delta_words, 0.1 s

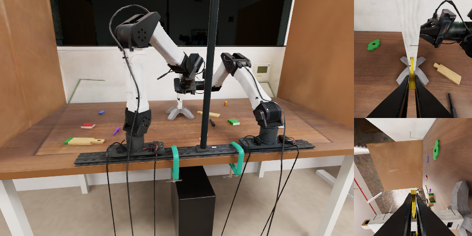R 15 222 1121, -99 1 -11, 1 100 -6, 9. L 27 215 956, -13 57 81, 99 -1 17, 11. Camera 378, 0 36 93, 100 0 0

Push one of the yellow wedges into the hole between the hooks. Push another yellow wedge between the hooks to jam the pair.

R left 3 down 4 near 2 tipright 1 close 9 L right 0 tipaway 0 close 11
